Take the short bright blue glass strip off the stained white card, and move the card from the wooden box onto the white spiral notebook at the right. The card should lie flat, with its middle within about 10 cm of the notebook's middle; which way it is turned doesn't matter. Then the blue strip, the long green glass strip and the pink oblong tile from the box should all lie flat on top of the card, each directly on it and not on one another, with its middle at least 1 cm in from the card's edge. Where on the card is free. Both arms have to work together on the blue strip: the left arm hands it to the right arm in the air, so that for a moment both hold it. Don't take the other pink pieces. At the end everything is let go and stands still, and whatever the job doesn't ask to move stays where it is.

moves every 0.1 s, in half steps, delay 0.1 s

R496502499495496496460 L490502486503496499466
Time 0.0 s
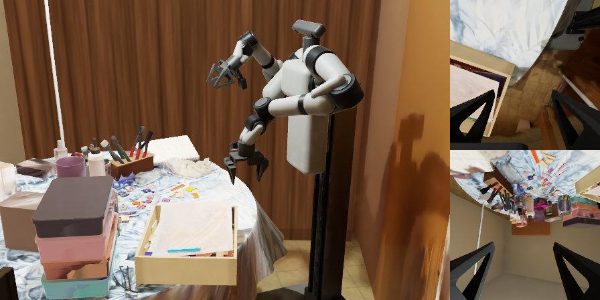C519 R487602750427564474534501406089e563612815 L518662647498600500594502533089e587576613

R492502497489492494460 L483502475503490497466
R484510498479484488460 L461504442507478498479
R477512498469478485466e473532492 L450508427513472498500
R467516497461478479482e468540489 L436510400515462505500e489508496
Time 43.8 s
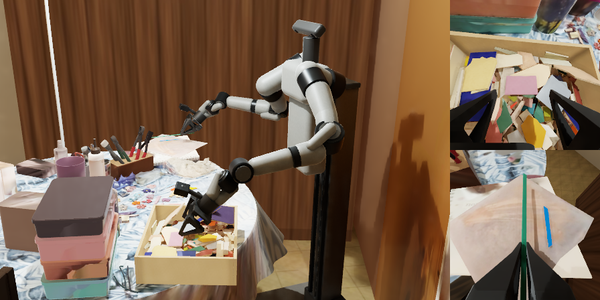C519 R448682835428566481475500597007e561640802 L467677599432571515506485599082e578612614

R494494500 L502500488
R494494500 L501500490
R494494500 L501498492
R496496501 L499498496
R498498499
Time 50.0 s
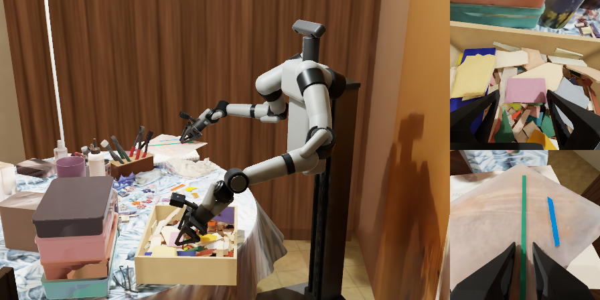C519 R447691835426565481475499597025e559642800 L464685598432572513504487599077e573617618

hold
hold
hold
hold
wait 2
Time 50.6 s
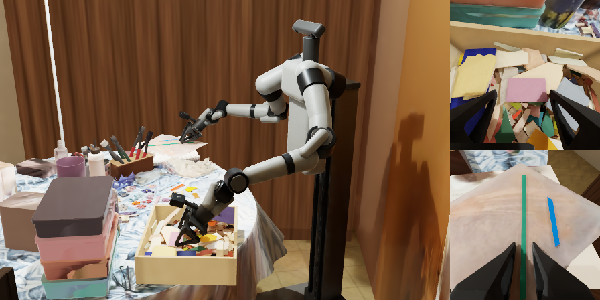C519 R447691835426565481475499597025e559642800 L464685598432572512504487599083e573616618

L501498504
L499498504
hold
hold
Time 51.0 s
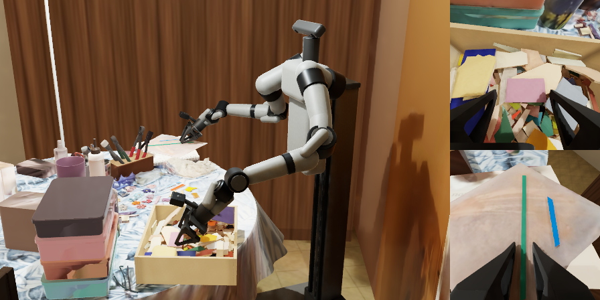C519 R447691835426565481475499597025e559642800 L464685598431572513505487599083e573616618

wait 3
L501504504501500503500
L502506505502500505500
L504510508504498508500
L507516505502498505500
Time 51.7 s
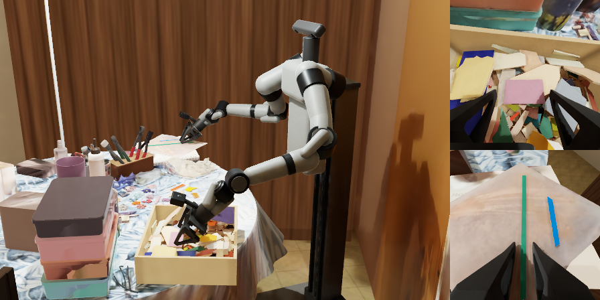C519 R447691835426565481475499597025e559642800 L464685599430570514505486599083e573617618

L504518501
L501512496
L499506497
L501506498
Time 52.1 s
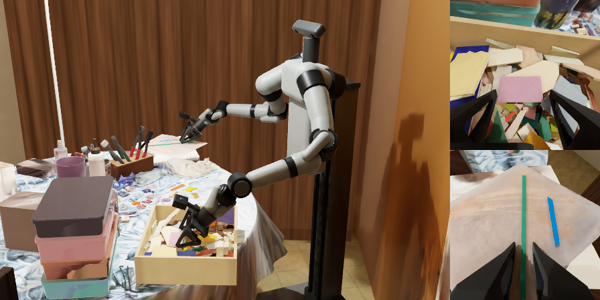C519 R447691835426565481475499597025e559642800 L464688601429569515506485599083e574619618

hold
L499502496
hold
hold
hold
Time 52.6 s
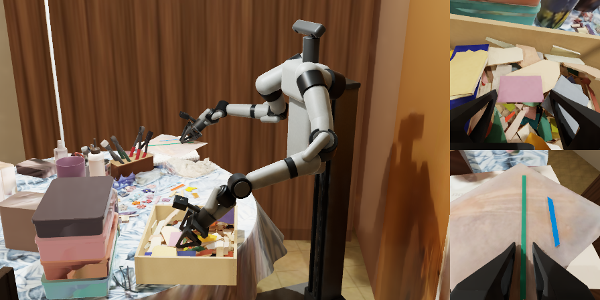C519 R447691835426565481475499597025e559642800 L464688600429569515505485599083e574619618

hold
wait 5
L500500500500500500495
L500500500500500500495
L500500500500500500490
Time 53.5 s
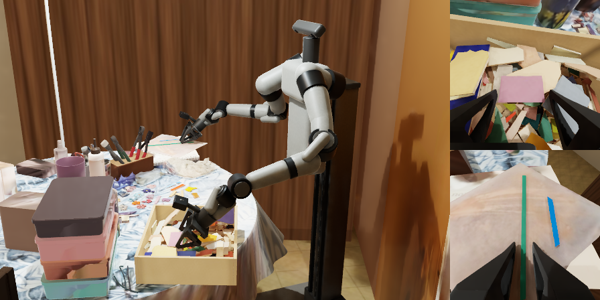C519 R447691835426565481475499597025e559642800 L464688600429569514505485599078e574619618

L500500500500500500490
L499500502500500500490
L500500500500500500490
L499500502500500500495
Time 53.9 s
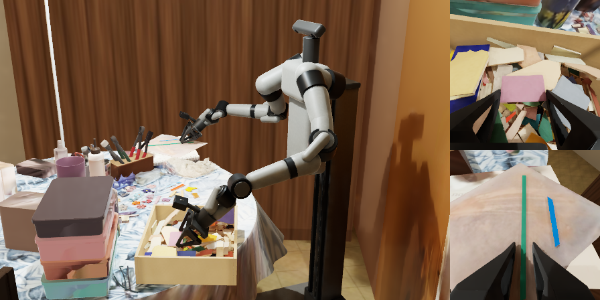C519 R447691835426565481475499597025e559642800 L464688600429569514505485599069e574619618

L500500500500500500495
L500500500500500500495
L500500500500500500505
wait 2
R502482501 L500486500
R504462501 L501474498
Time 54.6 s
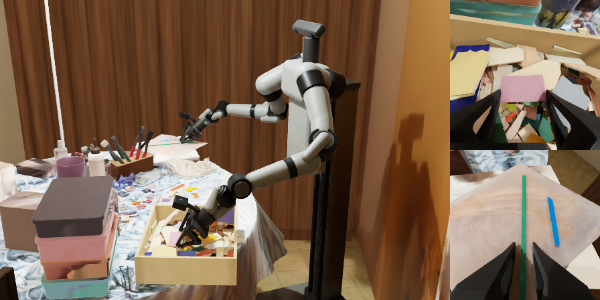C519 R447691835426565481474499597025e560641800 L464688600429569514505485599069e575619618

R507440487499492502500 L501442498
R513436471497482501500 L501416496
R507442428495464502540 L495410515497514503500
R500446398493452502540 L492418535495528502500
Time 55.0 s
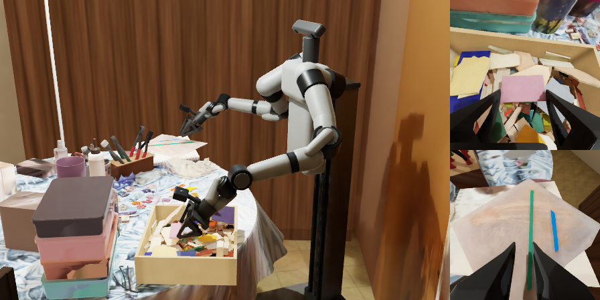C519 R448680830427564474466500594032e562640802 L465679601429569515506485599069e577615616

R497454372492446504540 L493440578496542501500
R494458364494444504532 L494456606496550501500
R496466358494444504521 L495468628496554501500
R500474353493444502508 L495472632496554501500
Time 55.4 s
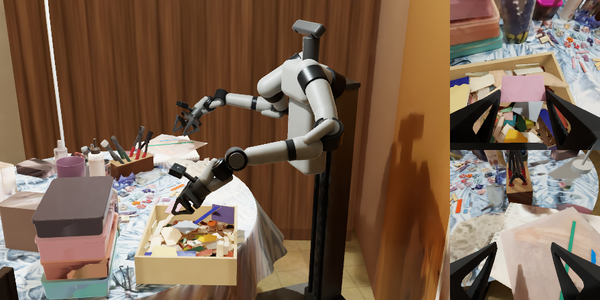C519 R447671801443560444432503573089e562637805 L463667620436568535538488592069e576608614

R503472355493444502500 L492474640497554503500
R501468354494444504500 L492478646498552506500
R505466355496444505500 L499484651498552506500
R512468354496446505500 L504486650499550504500
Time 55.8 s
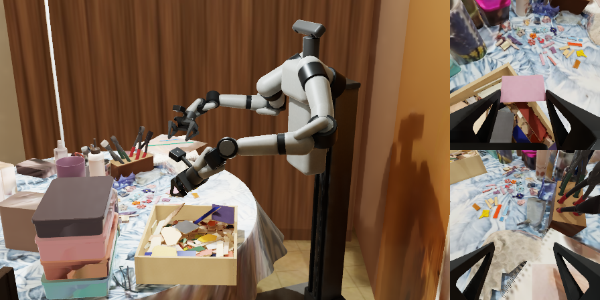C519 R449669776465557426412506546089e556634807 L462665642449569551564491576069e572607615

R519468358496446505500 L504486648499548504500
R523470358495446507500 L504486648500548506500
R528470361497450508500 L509490648499548508500
R532470363499452508500 L511494646497548508500
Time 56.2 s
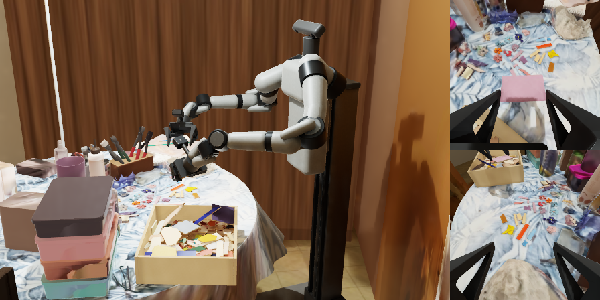C519 R454665746493553416401506511089e546630807 L463664670465568564585494552069e564609619

R532478375500456511500 L511496636498544506500
R531484384500460511500 L506494625498538506500
R519492418500476506500 L503498586497526503500
R507498445499488504500 L506500561499518504500
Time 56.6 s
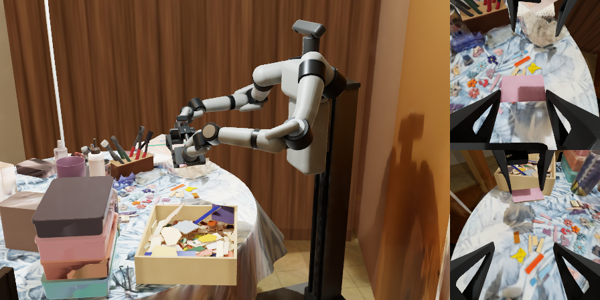C519 R461664722515553417401502483089e535627804 L465664696481568571596499527069e555612626

R497502480 L503500527499510502500
R496500494 L506502508
R494500504 L504502501
R494500506
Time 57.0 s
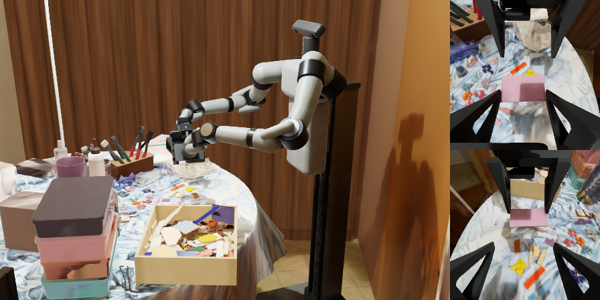C519 R463664716518553417402501479089e533628802 L465664701484568572598500522069e553613628

R494500504
R494500504 L504498501
R494500504 L503500503
R494500504 L503500503
R494500504 L504500501
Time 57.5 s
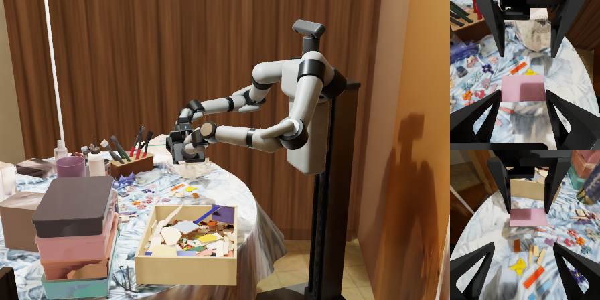C519 R462664716518553417402501479089e533628802 L465664701484568572598500522069e553613628

R496500505 L504500501
R496502505 L504500501
R499502504 L504500501
R499502504 L504500501
L504500501
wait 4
R497502484499498502500
R497502467
R500500453497496501500
R502498452
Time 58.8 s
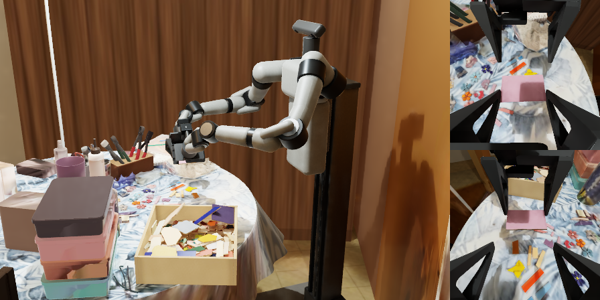C519 R462665713519553418403500478089e532629800 L465664701485568572598500521069e552612628

R501500462
R503500469
R500496481500500500495
R499496491500500500495
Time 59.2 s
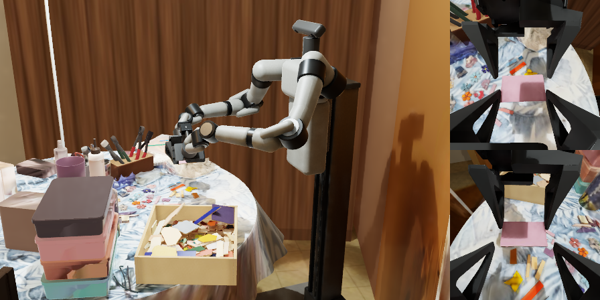C519 R463666706519553417403500477089e530631797 L465664701485568572598500521069e552612628

R499496497500500500490
R501498498500500500490
R501498498500500500490
R501500498500500500490
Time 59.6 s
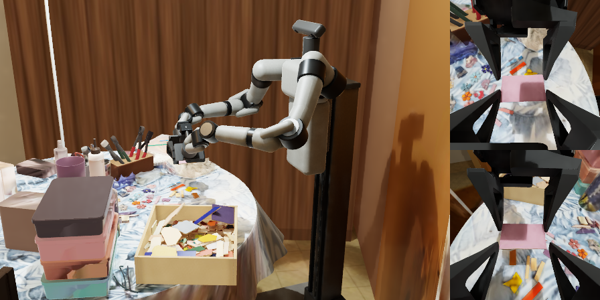C519 R463665706519553417403499477073e529631797 L465664701485568572598500521069e552612628

R501498498500500500490
R499500497500502500490
R499500497500502500490
R499498497500502500495
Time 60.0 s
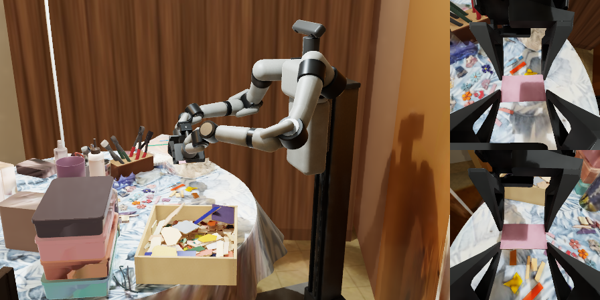C519 R463665706519553417403500477068e529631797 L465664701485568572598500521069e552612628

R499498497500502500495
R499498497500502500495
R499498497500502500505
hold
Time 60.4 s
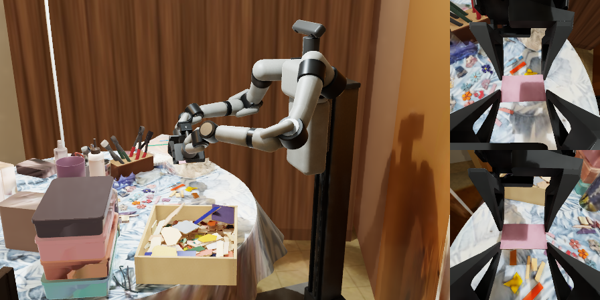C519 R463665706519553417403500477068e529631797 L465664701485568572598500521069e552612628

hold
hold
hold
L500502500500500500522
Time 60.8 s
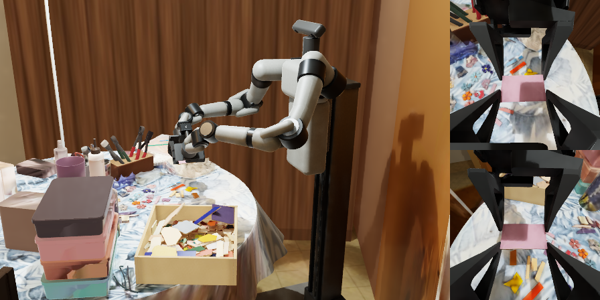C519 R463665706519553418403500477068e529631797 L465664701485568571598500521069e552612628

L500502500500500500522
L500500500500500500515
R504500501
hold
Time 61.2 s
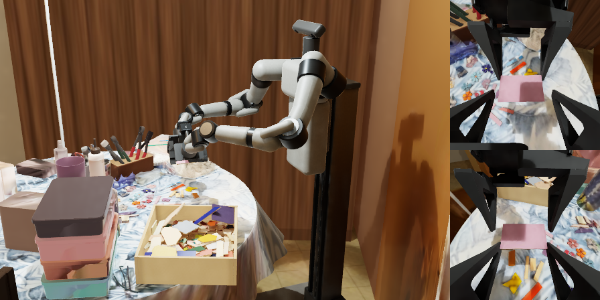C519 R462665705517553417402499479068e529631797 L465664701485568571598500521089e552612628

hold
hold
R498502516 L503490491
R492502533 L506482479
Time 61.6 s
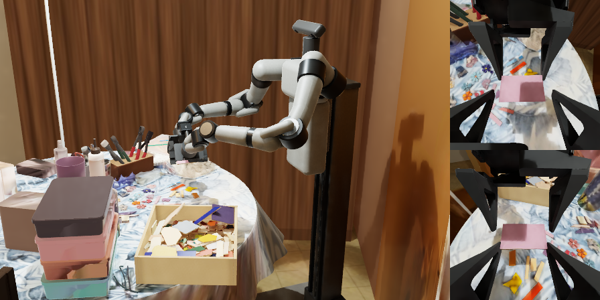C519 R463665706518553417402500478068e530631798 L465664701485568571598500521089e553612628

R481502570500514500500 L509466450
R475512599501528498500 L515452429
R478522622502540494500 L511446410
R483524624501544492500 L514450407
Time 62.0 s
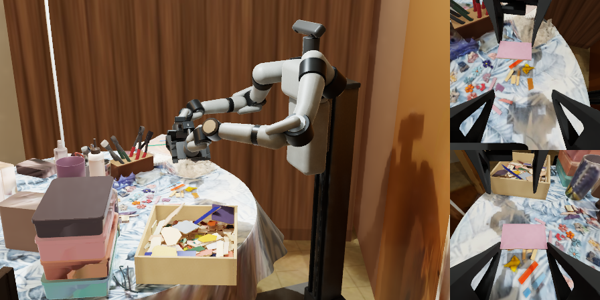C519 R457664721507553415400499491068e536629803 L468659692486569571598499520089e557608623

R485526631503550491500 L512466430
R491528631506550489500 L507474451
R498524629505550491500 L503484480
R498520629505552493500 L501486496
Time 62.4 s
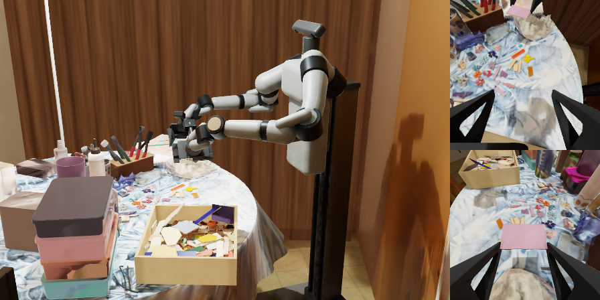C519 R452666748480555419403502525068e550631808 L470654679486569571598499521089e562602618

R500516625502552494500 L498490499
R500516625501552496500 L496490499
R494512623503554499500 L496490499
R491512626503556499500 L496490499
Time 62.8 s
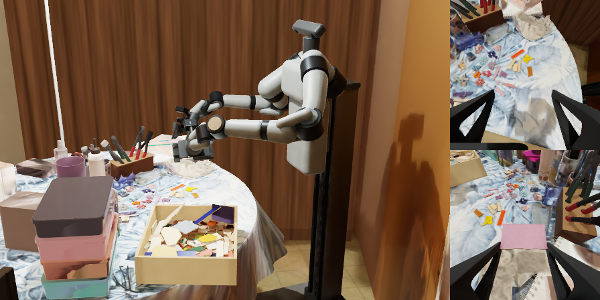C519 R451668773454558432418502558068e563636806 L471653679486569571598499521089e563602618

R484512622503554499500 L496490499
R480514622503554499500 L496490499
R475520616504554499500e491528471 L496490499
R466518611504554499500e479528469 L498492499
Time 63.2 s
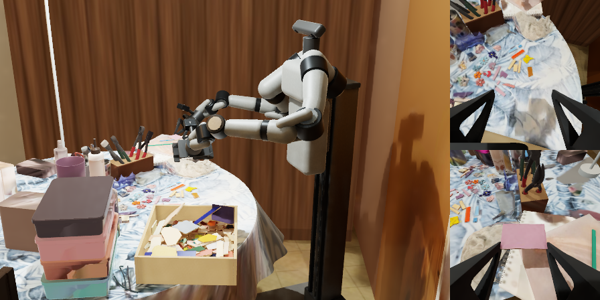C519 R448671797434560455445502584068e567640802 L470653679485569571598499521089e563602618

R468526588504546499500
R476538568503538499500
R487544536501522498500
R495542520500510500500
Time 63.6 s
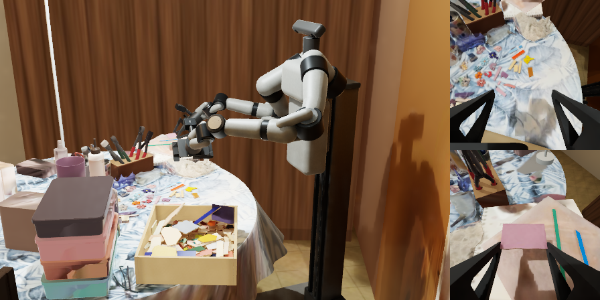C519 R443677813424561478472500596068e564644798 L470652679485569571598500521089e563602618

R496522505
R496506505
R494496504
R494496504
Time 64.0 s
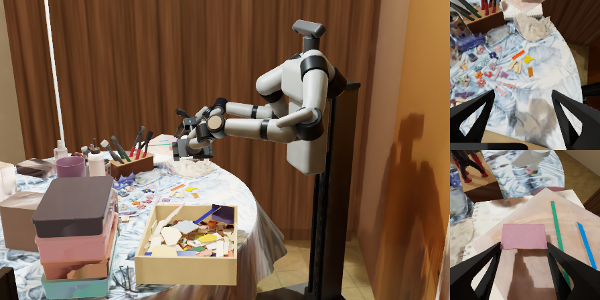C519 R444682814424561479474501597068e563645796 L470652679485569571598500521089e563602618

R496496505
R497498503
R497498503
R497498503
R497498503
R496498505
R497498503
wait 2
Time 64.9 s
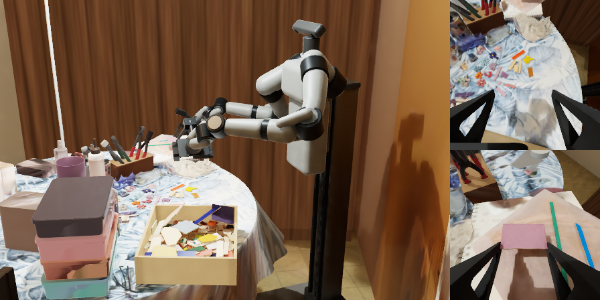C519 R443681815423561480474500597068e563645796 L470652679485569571598500521089e563602618

hold
R501518503
R504538501503502499500
R506548500
R504540499
R503528503502500501500
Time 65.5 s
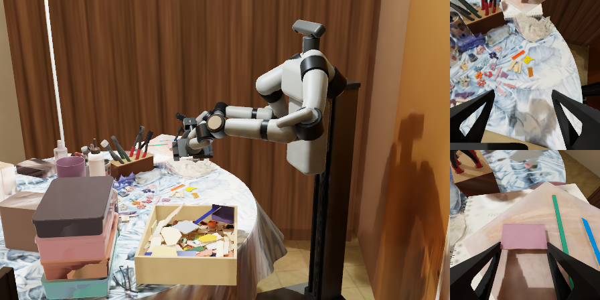C519 R444688815424562481475499597068e563646796 L470652679485569571598500521089e563602618

R499520502
R500510500500500500523
R500504500500500500523
R500500500500500500516
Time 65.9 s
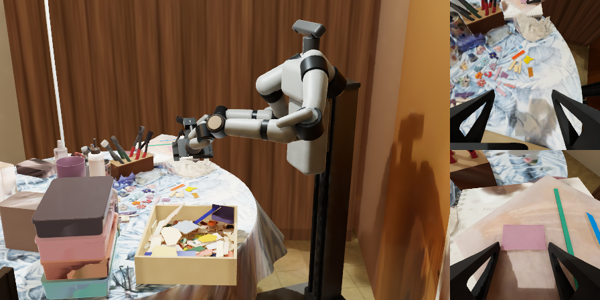C519 R444691815424562481475498597081e563646795 L470652679485569571598500521089e563602618

hold
hold
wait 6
R500486500
R500472500
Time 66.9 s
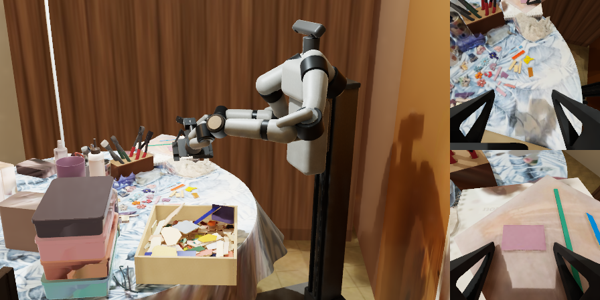C519 R444691815424562481475498597089e563646795 L470652679485569571598500521089e563602618

R508440501
R516416504
R523410502
R524416498
